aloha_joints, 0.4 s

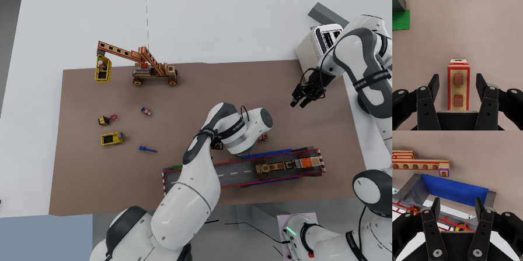R joints -8 38 10 -59 14 66 -1, 589 -322 199, -50 30 -81, 2 -93 -36, 56. L joints -50 27 2 -91 21 95 -141, 485 70 81, 0 50 -86, 100 1 0, 57. Camera 324 140 934, 23 -2 -97, -5 -100 1
[-0.879, 0.475, 0.043, -1.580, 0.360, 1.663, -2.458, 0.65, -0.137, 0.655, 0.168, -1.024, 0.248, 1.153, -0.026, 0.64]

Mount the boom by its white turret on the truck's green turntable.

[-0.877, 0.485, 0.045, -1.622, 0.364, 1.725, -2.471, 0.65, -0.137, 0.655, 0.168, -1.024, 0.248, 1.153, -0.025, 0.64]
